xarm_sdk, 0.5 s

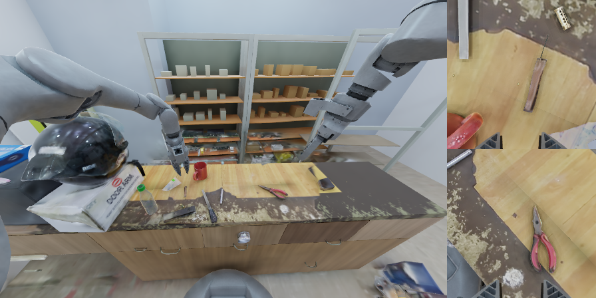R 471 -300 334, 17 20 -97, 76 -64 0, 32. L 595 252 128, 5 -1 -100, -44 90 -3, 29. Base. Camera 48 27 636, 84 -1 -54, -1 -100 0
right.set_servo_cartesian([471.1, -300.1, 334.3, -180.0, -15.1, 49.9])
right.set_gripper_position(226)
left.set_servo_cartesian([595.4, 252.4, 128.4, -178.1, 2.6, -154.0])
left.set_gripper_position(206)
base.move(0.0, 0.0, 0.0)

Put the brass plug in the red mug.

right.set_servo_cartesian([471.0, -300.1, 334.3, -180.1, -15.2, 49.9])
right.set_gripper_position(237)
left.set_servo_cartesian([499.2, 271.8, 133.9, -179.4, -11.8, -142.4])
left.set_gripper_position(217)
